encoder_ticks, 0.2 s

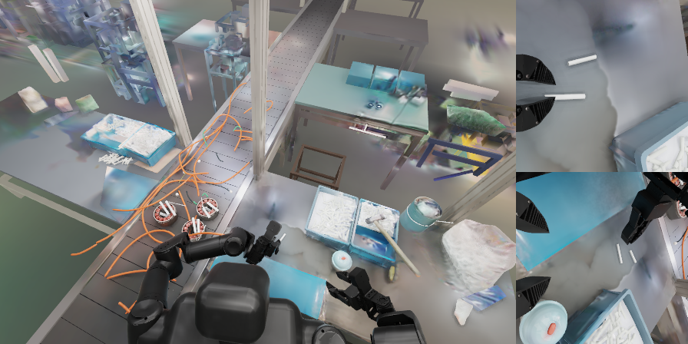R joints 76 -29 -72 -155 -44 37 46, 225 -336 155, 54 45 -71, 64 -77 0, 51. L joints 127 161 107 -107 100 43 68, 415 -114 42, 53 -34 -78, -56 -83 -2, 14. Camera -53 -64 1149, 62 4 -78, 7 -100 0
2912,1712,1229,280,1547,2474,2577,51,3488,3876,3262,826,3182,2534,2827,14

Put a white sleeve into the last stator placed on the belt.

2912,1712,1229,280,1547,2474,2577,52,3499,3882,3258,821,3171,2522,2830,14
